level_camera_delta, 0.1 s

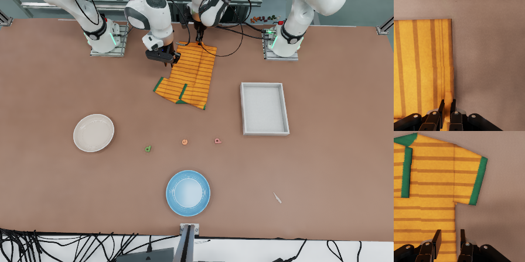R -139 843 656, 0 100 1, -98 0 22, 31. L 27 905 861, 0 100 0, 23 0 97, 12. Camera 930, 1 95 32, 100 -1 0

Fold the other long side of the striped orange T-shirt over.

R500502500500500500499 L500500500500500500488
